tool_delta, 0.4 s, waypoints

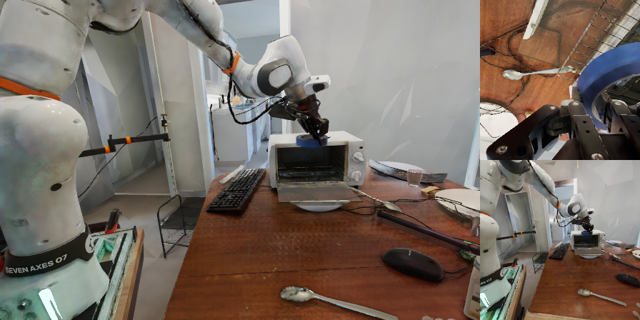R 257 174 778, 40 90 16, -34 -2 94, 21. Camera 407, -2 28 96, 100 7 0

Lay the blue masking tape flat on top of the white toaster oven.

R440591507503502501479
